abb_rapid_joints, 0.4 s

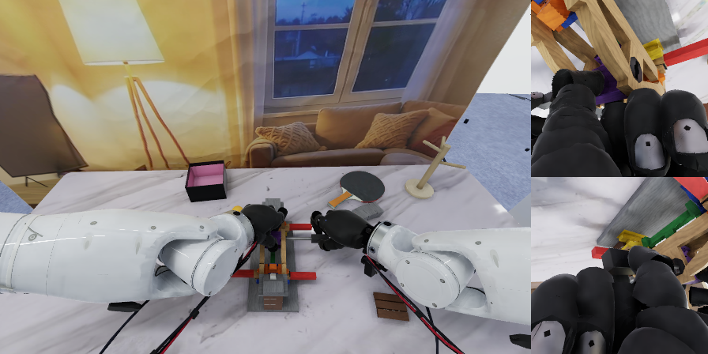R joints 1 -38 -49 -103 13 7 -30, 462 -130 126, 2 51 -86, -100 2 -1, 13, tips -50 -118 188, -40 -138 195, -50 -116 104, -25 -109 113, -14 -106 107. L joints 10 -57 26 -102 -10 36 11, 463 -25 137, 0 -50 -87, 100 -3 2, 14, tips -16 125 205, -5 135 201, -23 116 122, -2 109 119, 11 106 112. Camera 164 -9 619, 72 1 -69, 0 -100 -2
T_ROB_R: MoveAbsJ [1.1,-38.2,-48.6,-103.1,12.8,6.9,-30.1], vmax, fine, tool0;
T_ROB_R: g_MoveTo 12.9;
T_ROB_R: Set_thumb [-50.4,-118.2,188.2];
T_ROB_R: Set_index [-39.8,-138.2,195.0];
T_ROB_R: Set_middle [-49.7,-115.8,103.6];
T_ROB_R: Set_ring [-25.5,-108.8,112.7];
T_ROB_R: Set_little [-14.1,-106.5,107.3];
T_ROB_L: MoveAbsJ [10.3,-57.4,25.5,-102.4,-10.0,35.8,10.5], vmax, fine, tool0;
T_ROB_L: g_MoveTo 14.1;
T_ROB_L: Set_thumb [-16.0,125.2,205.2];
T_ROB_L: Set_index [-5.4,135.0,201.2];
T_ROB_L: Set_middle [-23.3,116.1,121.6];
T_ROB_L: Set_ring [-2.4,109.4,119.2];
T_ROB_L: Set_little [11.3,106.2,111.6];

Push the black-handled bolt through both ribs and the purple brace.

T_ROB_R: MoveAbsJ [0.6,-39.3,-48.0,-103.3,13.5,8.0,-30.2], vmax, fine, tool0;
T_ROB_R: g_MoveTo 0.0;
T_ROB_R: Set_thumb [-50.6,-118.2,188.2];
T_ROB_R: Set_index [-39.9,-138.5,195.2];
T_ROB_R: Set_little [-14.1,-106.4,107.4];
T_ROB_L: MoveAbsJ [10.3,-57.4,25.6,-102.4,-10.0,35.9,10.5], vmax, fine, tool0;
T_ROB_L: g_MoveTo 0.0;
T_ROB_L: Set_thumb [-16.3,125.0,205.4];
T_ROB_L: Set_index [-5.5,135.4,201.6];
T_ROB_L: Set_little [11.2,106.3,111.5];
